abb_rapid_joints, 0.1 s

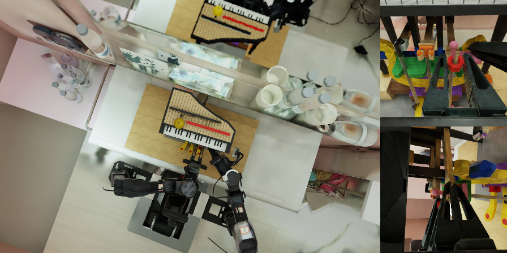R joints 32 92 -66 -15 20 70, 338 -39 263, 58 79 -21, 11 -33 -94, 0. L joints -69 110 -78 -28 72 -4, 312 -7 264, 99 5 -9, 5 -100 1, 17. Camera 329 46 1296, 6 2 -100, 36 -93 0
T_ROB_R: MoveAbsJ [32.5,92.0,-65.7,-15.4,20.3,70.3], vmax, fine, tool0;
T_ROB_R: g_MoveTo 0.0;
T_ROB_L: MoveAbsJ [-68.9,109.8,-77.6,-28.1,71.5,-3.5], vmax, fine, tool0;
T_ROB_L: g_MoveTo 16.6;

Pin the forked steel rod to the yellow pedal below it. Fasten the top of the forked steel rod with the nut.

T_ROB_R: MoveAbsJ [32.2,92.4,-64.9,-13.7,20.2,70.3], vmax, fine, tool0;
T_ROB_L: g_MoveTo 0.5;
